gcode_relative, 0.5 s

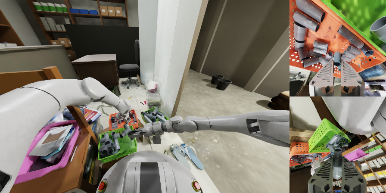R 404 120 197, 11 89 -44, -87 30 39, 36. L 648 295 74, 36 41 -84, -79 62 -3, 30. Base. Camera 39 23 759, 84 0 -54, 0 -100 0

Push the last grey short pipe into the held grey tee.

T1 G91 G1 X0.0 Y0.0 Z0.0 A0.0 B0.0 C0.0 S0.0
T2 G91 G1 X-39.7 Y-17.4 Z82.6 A-9.8 B4.0 C-0.2 S0.0
